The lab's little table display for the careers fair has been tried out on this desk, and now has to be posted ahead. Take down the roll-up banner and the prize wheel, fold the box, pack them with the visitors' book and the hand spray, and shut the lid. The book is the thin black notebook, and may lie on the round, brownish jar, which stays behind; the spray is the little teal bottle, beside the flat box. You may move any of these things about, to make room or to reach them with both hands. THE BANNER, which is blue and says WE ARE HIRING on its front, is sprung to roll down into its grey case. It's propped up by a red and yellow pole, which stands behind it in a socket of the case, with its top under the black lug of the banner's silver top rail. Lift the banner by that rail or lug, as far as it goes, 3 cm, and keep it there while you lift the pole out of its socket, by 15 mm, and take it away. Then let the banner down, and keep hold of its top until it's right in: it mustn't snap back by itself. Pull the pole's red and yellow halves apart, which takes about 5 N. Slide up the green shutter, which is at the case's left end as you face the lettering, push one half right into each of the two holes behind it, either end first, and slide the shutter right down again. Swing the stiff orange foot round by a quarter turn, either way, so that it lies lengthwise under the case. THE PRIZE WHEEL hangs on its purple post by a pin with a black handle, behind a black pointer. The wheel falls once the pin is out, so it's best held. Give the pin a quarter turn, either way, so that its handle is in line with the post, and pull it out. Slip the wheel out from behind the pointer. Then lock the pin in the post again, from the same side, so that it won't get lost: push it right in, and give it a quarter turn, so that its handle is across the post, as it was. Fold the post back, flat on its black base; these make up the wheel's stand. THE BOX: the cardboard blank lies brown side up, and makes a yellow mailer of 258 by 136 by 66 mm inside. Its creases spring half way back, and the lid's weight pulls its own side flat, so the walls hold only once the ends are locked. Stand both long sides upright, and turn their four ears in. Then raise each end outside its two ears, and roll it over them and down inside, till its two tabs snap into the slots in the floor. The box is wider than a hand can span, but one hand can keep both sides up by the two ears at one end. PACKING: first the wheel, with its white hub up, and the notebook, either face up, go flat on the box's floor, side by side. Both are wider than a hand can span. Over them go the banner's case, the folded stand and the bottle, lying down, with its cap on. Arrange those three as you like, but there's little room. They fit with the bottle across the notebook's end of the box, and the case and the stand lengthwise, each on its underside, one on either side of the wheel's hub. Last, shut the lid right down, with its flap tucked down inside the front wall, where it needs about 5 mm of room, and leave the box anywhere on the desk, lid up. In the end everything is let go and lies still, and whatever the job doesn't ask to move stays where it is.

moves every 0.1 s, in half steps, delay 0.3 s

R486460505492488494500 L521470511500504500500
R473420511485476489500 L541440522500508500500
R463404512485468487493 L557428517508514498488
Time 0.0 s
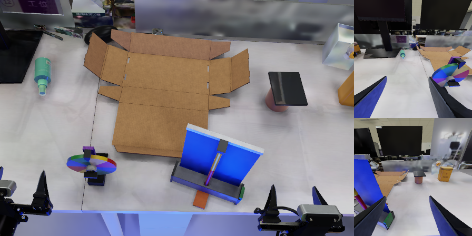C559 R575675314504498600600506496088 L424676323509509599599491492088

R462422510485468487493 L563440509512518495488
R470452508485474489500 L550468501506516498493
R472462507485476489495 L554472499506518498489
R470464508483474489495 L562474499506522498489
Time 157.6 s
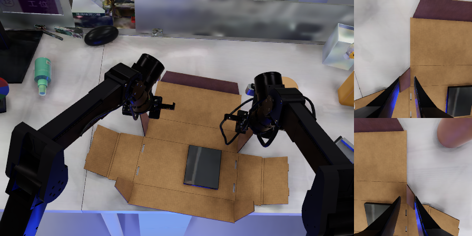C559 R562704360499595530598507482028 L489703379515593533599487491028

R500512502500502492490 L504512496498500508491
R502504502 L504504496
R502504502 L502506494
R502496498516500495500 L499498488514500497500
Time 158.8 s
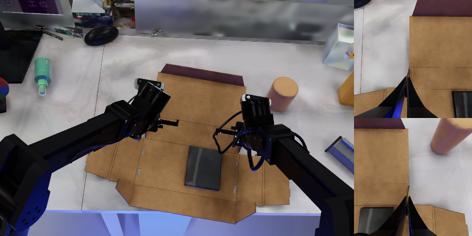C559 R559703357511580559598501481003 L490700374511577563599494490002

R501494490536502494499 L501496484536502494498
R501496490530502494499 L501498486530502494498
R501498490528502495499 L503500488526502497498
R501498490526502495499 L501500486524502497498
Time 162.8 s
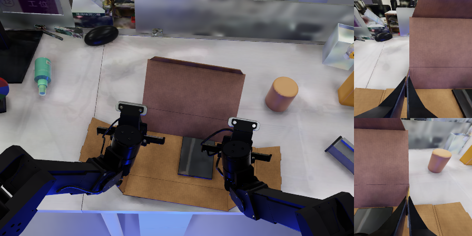C559 R553701358519539590598500479002 L484696372517535592598491485002

hold
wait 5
L500502500500500502514
L500502500500500502512
L502498502502500500509
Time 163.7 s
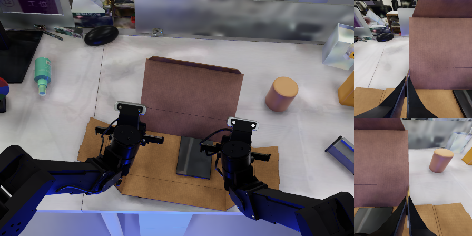C559 R552701358518539590598502480002 L483695373516535592599492486002

L506482508506500494500
R504500500 L506482508506500492500
R504500500 L506484506506500494500
L504488506488504497500
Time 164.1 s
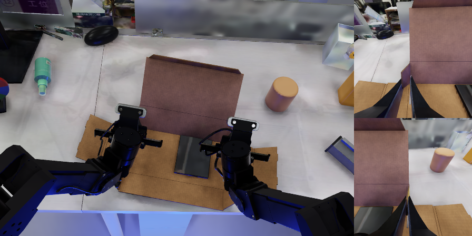C559 R551701358517539591598504480002 L482698372515538591599496486013

L502492504470508500500
L502498498458510502500
L498508494454510504500
L495516490450510507500
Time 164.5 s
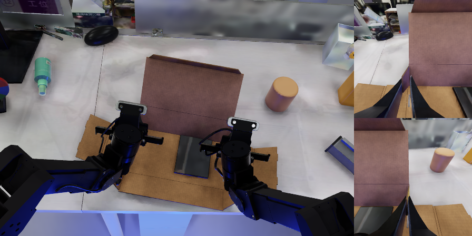C559 R551701358517539591598504480002 L482697373516537591599494485013

L495514488450512507500
L495510488450512505500
L495514486450510505500
L495518484448510507500
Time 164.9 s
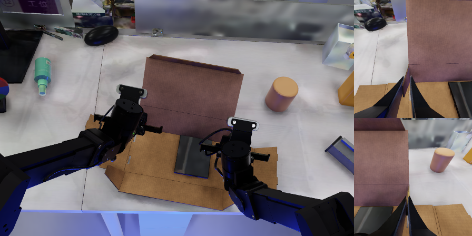C559 R551701358517539591598503480002 L482695375520561576598491482013

L493516482448510507500
L493514480450510507500
L493512480450510507500
L491510480450512507500
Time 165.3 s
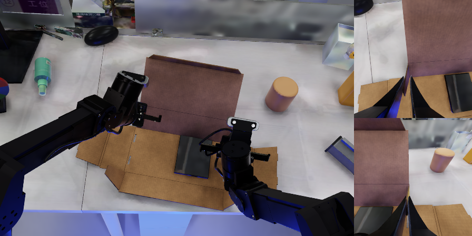C559 R551701358517539591598503481002 L482696376522580555597488479013

L491508478448512507500
L493508476464508504500
L493510474480504503500
L497506480490504503487
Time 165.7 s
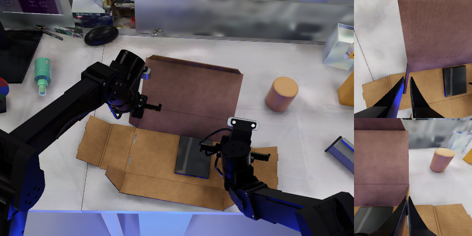C559 R551701358517539591598503481002 L482697377522593531596484478013

L499502488494502500487
L501504488
L499504488
L499504490
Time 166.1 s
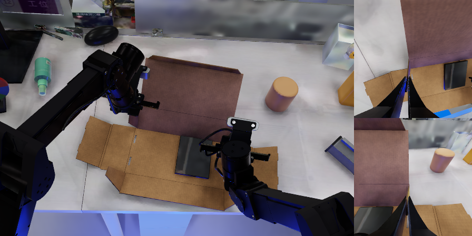C559 R551701358517539591598502481002 L481698375521596521596484478004

L499502490
R510500499500500500523 L499502490
R516500497500500500523 L499502490
R515492481500500500540 L500502494
R506478468502498502527
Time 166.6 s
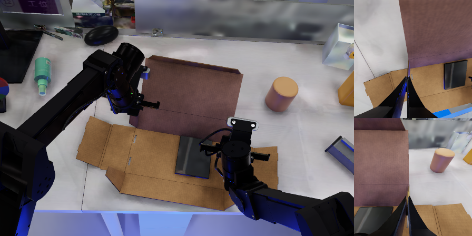C559 R551701358517539591598502481002 L481698375521596521596484478002

R498456458502498504517
R492444454500500506505
R492442458498502506500
R495466444496502508506
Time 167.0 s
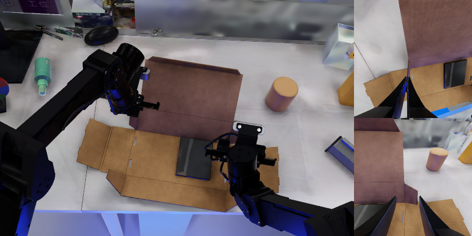C559 R555700354518540590598501480047 L481698374521596519596483478002

R494486430495504510506
R492492426495504512500
R492498428497504514505
R494506424497504514500
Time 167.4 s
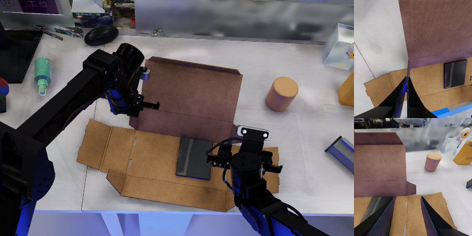C559 R553691344516540590598504481054 L481698374521596519596483478002

R494512426497506514500
R496524432497506514500
R497536442497506512500
R497538450497504510500
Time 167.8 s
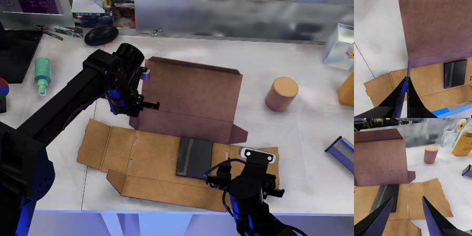C559 R551690330514543589597510480059 L481698374521596519596483478002

R498524466498504508500
R499524482500504506500
R500526492502504506500
R500524498502504504500
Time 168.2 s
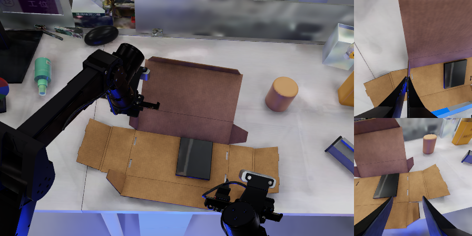C559 R550697319513546588596515478060 L481698374521596519596483478002

R498516502504502506500
R496512502
R496512500
R496512500
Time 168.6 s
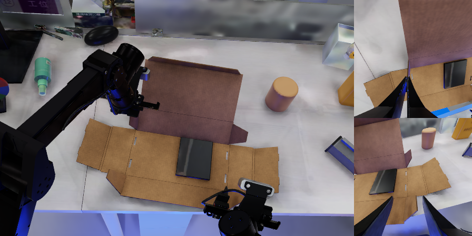C559 R550702317513547587596516477060 L481698374521596519596483478002

R498512500
R498510500
R498504500
hold
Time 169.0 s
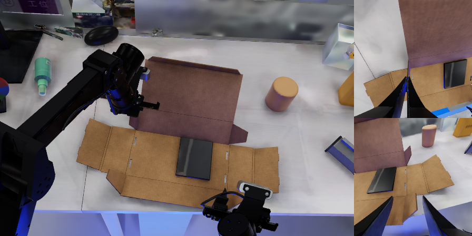C559 R550705317513546588596517477060 L481698374521596519596483478002

hold
hold
hold
hold
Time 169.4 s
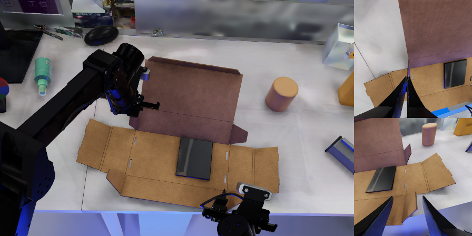C559 R550706317513546588596517477060 L481698374521596519596483478002

hold
hold
hold
R494498502510500491489
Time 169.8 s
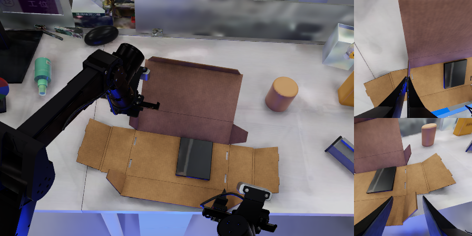C559 R550706317513546588596518477060 L481698374521596519596483478002

R488496503521498483489
R486492505531498478481
R484484507535498480487
R484480507537498480480
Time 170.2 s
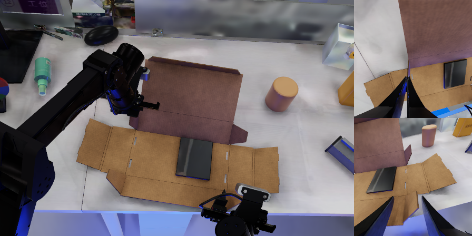C559 R549707317514543589596516477053 L481698374521596519596483478002

R484478507537496480486
R486478505526496491492
R490478505514498499500
R496488502504498502475
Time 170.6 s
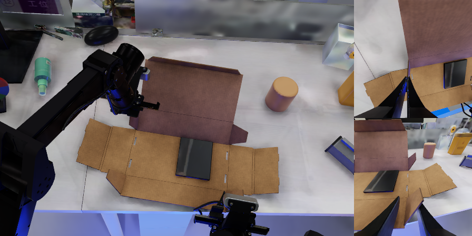C559 R548707318518523596598504481030 L481698374521596519596483478002

R498500500500498498476
R496500500500498498488
hold
hold
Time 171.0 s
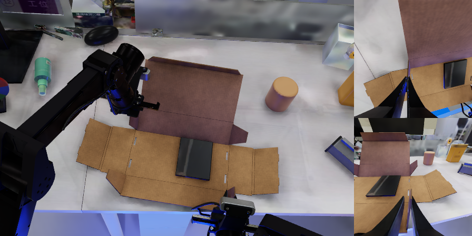C559 R547705319518514597598504482008 L481698374521596519596483478002

hold
R499498510484498503499
R499496518468498506499
R499502518456498506499
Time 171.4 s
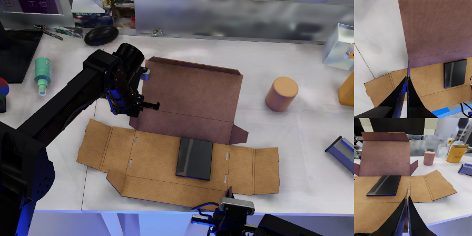C559 R546705319517514597598503482003 L481698374521596519596483478002

R501512514452498504499 L502500496
R503514514452498504499 L504500496
R503512514454498506499 L504500496
R503512514454498506499 L502500496
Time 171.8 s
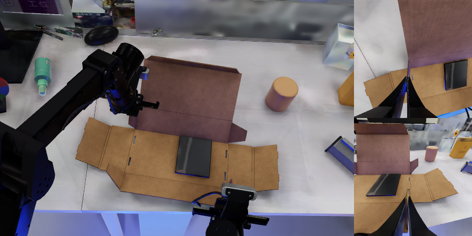C559 R546702322516531594598503482002 L480698374520596520596484479002

R505510514454500506499 L504500496
R505510514456500506499 L501502486512502497498
R503512512456500506499 L499502474526502495498
R503510512456500506499 L499502474532500496498
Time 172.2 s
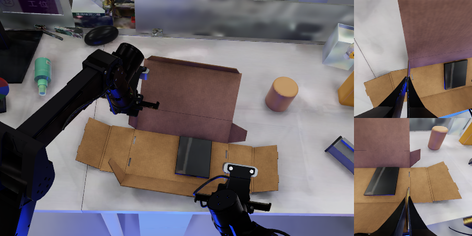C559 R547703325514556582598501482002 L481698374520596520596484479002

R505506516458500506499 L501502480532500496498
R505508516458500506499 L501504482532500496498
R503510516458500504499 L501506484532500496498
R503510514458500504499 L501506484532500496498
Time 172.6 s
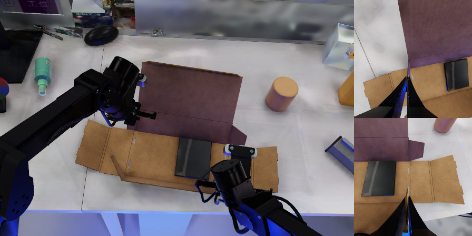C559 R547704327511577563598500482002 L480697370523591535596485476002

R503510514460498504499 L501508484532500496498
R503512512460498506499 L501510484532500494498
R503512512460498506499 L501510486532500494498
R500506504474500503499 L501510488530500496498
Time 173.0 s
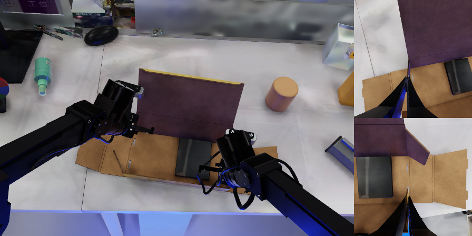C559 R548705330509592539598499481002 L479697367525581552595488473002

R500502496488500503499 L501510490526500497498
R498500494 L502510492522500497498
R498498496 L500510492520500497498
R498498496 L500510492522500497498
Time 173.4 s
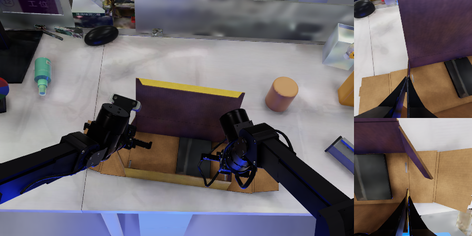C559 R548706332506598521598498482002 L479697363527569567595491471002

R498498496 L500510492520500497498
R498500496 L500508496512500497498
L500506500
L500504502
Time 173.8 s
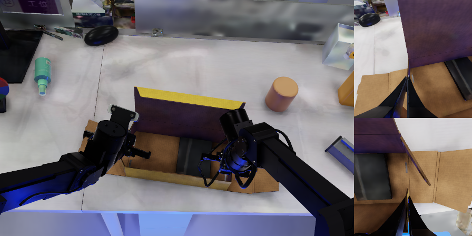C559 R548706332506598520598498482002 L479698361529558576595493469002

L500504502
L500504502
L500504502
hold
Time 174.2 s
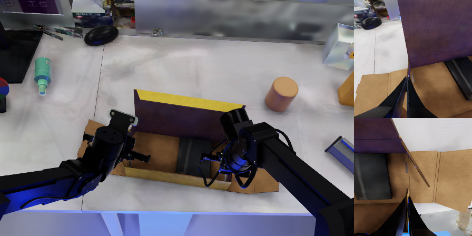C559 R548706332506598520598498482002 L479698360529555578595494469002

hold
hold
L498504500
hold
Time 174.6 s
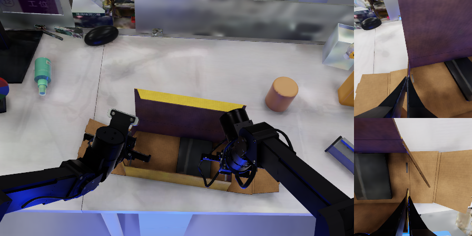C559 R548706332506598520598498482002 L479699361529554579595494469002

L498502498
hold
L498502500502500500498
L500500500506500500498
R508500498500500500523
R516500497500500500523
R522476497500500498533
R524448499504500496519
R538438500510500503505
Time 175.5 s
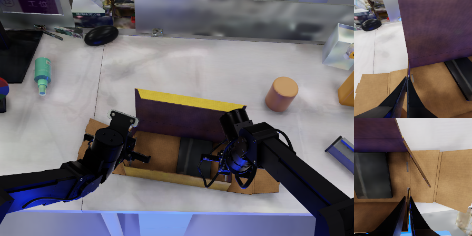C559 R548706331505598519598498482015 L479699361530553579595494468002

R556444499515502511500
R552464501513502509500
R550492503517502515491
R556512505523502525492
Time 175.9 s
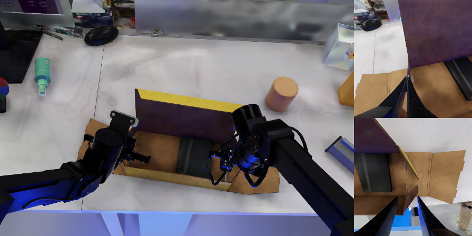C559 R553698330502598521598502481038 L479699361530553579595494468002

R573516510532506530487
R571510518536504530491
R567510519538502532487
R567510519536502532491
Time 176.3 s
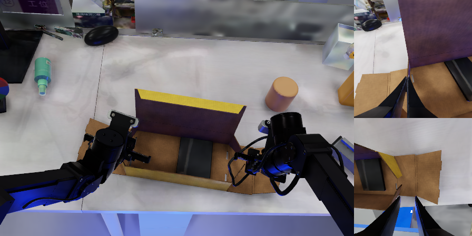C559 R564698329491595530596517477028 L479699361530553580595494468002

R541502514525500519495
R535500514523500515494
R537506510523500517494
R546510508521502517500
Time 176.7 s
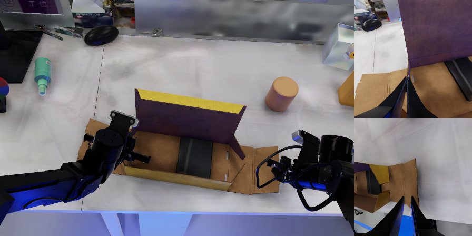C559 R575702330475585546589538477014 L479699361530553580595494468002

R524504509517500511500
R507508510512498505496
R498516508510498503500
R498520506508500504500
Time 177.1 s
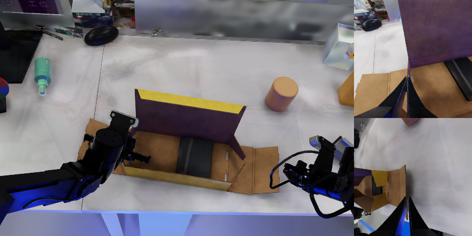C559 R583704331467576556583552480004 L479699361530553580595494468002

R498516506508500504500
R500514508506502502500
R500514506506502502500
R500514506506502502500
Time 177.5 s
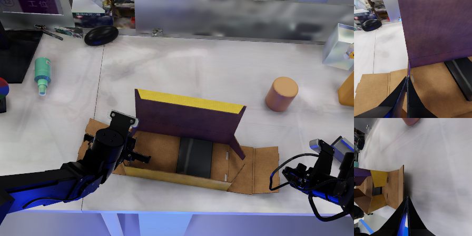C559 R582707332464572559582555483000 L479699361530553580595494468002

R500512506506500504500
R502506506
R502500504
R502498504
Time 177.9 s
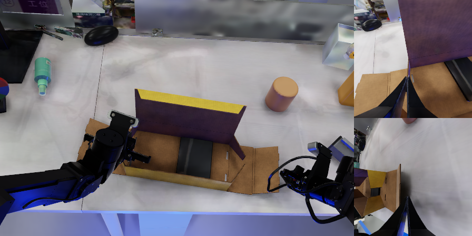C559 R582710333463570561580557484000 L479699361530553580595494468002

hold
hold
hold
hold
hold
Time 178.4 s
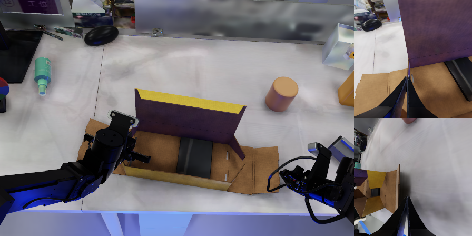C559 R582711333462569561580558484000 L479699361530553580595494468002

hold
R478512505500500496500
R458524508500500492500
R468520508500502492500
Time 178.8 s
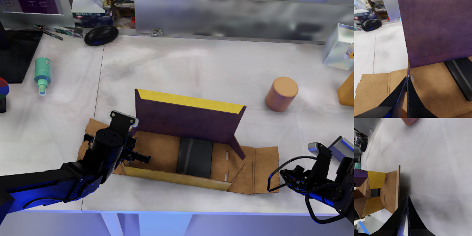C559 R582711333462568562580558485000 L479699361530553580595494468002

R474512509500504492500
R472510509500504492500
R468510508500502492500
R480506505500502492500
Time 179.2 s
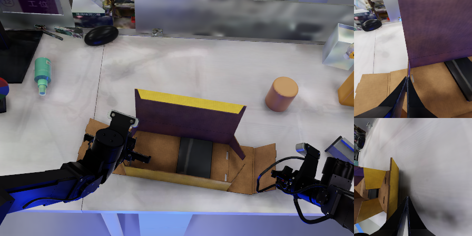C559 R576714334463570562581556485000 L479699361530553580595494468002

R484502505500502494500
R486500505
R486498507
R488498505
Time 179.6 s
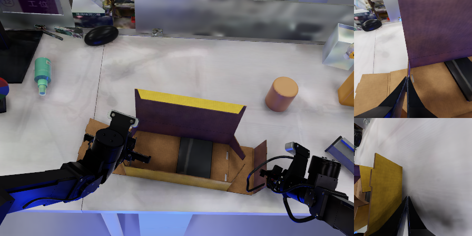C559 R571716335465571561583554485000 L479699361530553580595494468002

R488498505
R488498505
R492498506
R498498504
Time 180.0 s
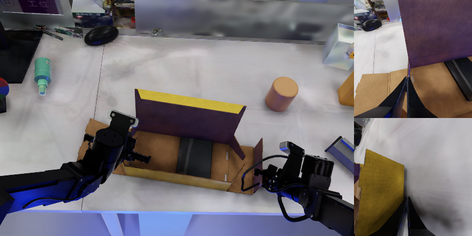C559 R568716335466571561583553485000 L479699361530553580595494468002

R498496504
R498496502
R498496502
R498496502
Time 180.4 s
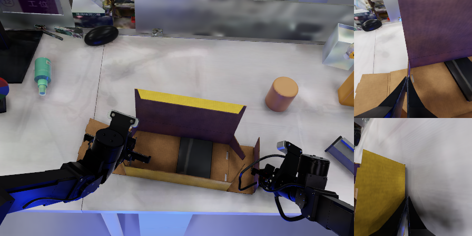C559 R567716335467572561583553484000 L479699361530553580595494468002

R498496502
hold
hold
hold
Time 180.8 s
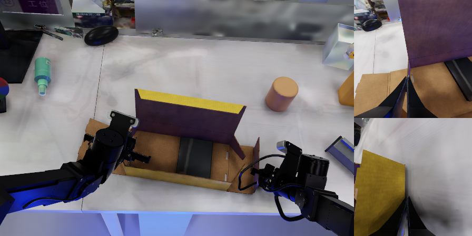C559 R567716336467572561584552484000 L479699361530553580595494468002

hold
R494500500500500502500
R490500501500500506500
R488496499503500512500
R486492497503498516500
R484486497501496520500
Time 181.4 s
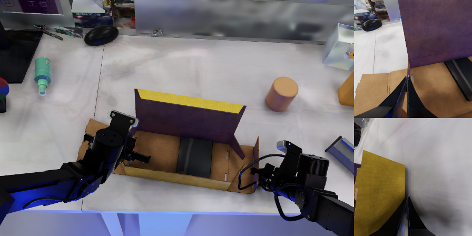C559 R567716336468572562584552483000 L479699361530553580595494468002

R484482497501494522500
R480480497501494526500
R478478497501494528500
R482486497501496520500
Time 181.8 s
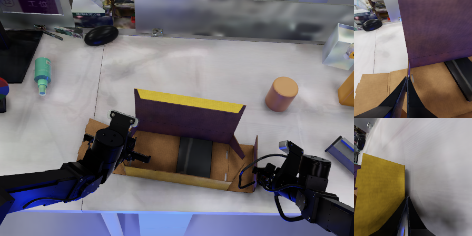C559 R566715336465568564580557483000 L479699361529553580595494469002

R492494498500498508500
hold
hold
hold
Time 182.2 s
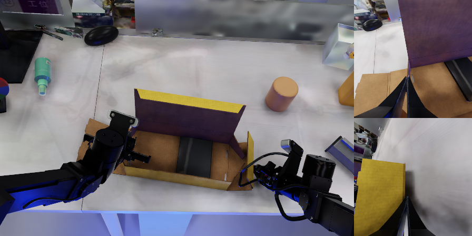C559 R563711336455562564573567486000 L479699361529553580595494469002

R500502498
hold
hold
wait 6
R492500500500500504500 L500500500
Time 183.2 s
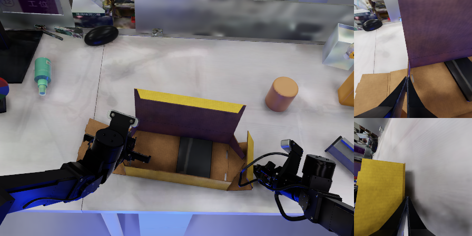C559 R562711336454562564572567486000 L479699361529553580595494469002

R484496503500500508500 L500500502498500502498
R474484505503500518500
R466474506505500524500
R474466505503500518516
R484462505502500508516
R484462505502498502531
